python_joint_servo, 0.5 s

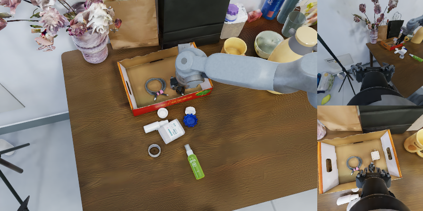R joints 6 70 -76 65 143 -24 52, 600 -116 22, 24 -3 -97, -12 -99 0, 41. L joints 110 -68 -89 -115 -12 28 67, 309 457 217, 76 -30 -58, -39 -92 -3, 102. Camera 103 96 1047, 40 -10 -91, -24 -97 0
right.servo_j([0.107, 1.224, -1.335, 1.126, 2.491, -0.425, 0.913])
right.gripper.move(0.041)
left.servo_j([1.926, -1.185, -1.561, -2.004, -0.217, 0.487, 1.173])
left.gripper.move(0.102)

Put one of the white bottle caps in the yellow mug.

right.servo_j([0.230, 1.139, -1.286, 1.360, 2.601, -0.394, 1.086])
right.gripper.move(0.050)
